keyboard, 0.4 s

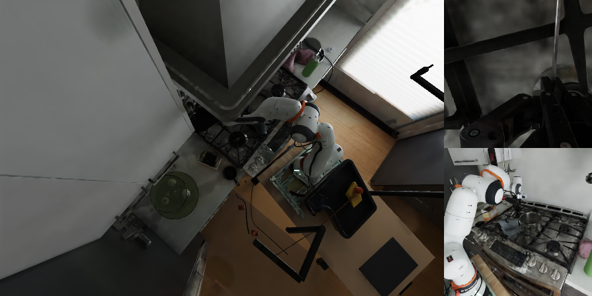R -6 1452 464, 2 100 -9, -81 -4 -59, 6. Camera 1503, 0 98 18, 100 0 0

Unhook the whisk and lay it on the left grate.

> z17
